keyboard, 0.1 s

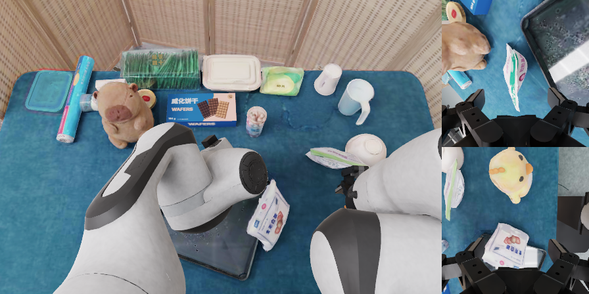R 233 575 85, 2 100 -1, -6 0 -100, 85. L -120 730 209, -54 81 22, 53 54 -66, 85. Camera 874, 1 93 36, 100 -1 0

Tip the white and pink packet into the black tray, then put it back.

L> d2 f1 w2
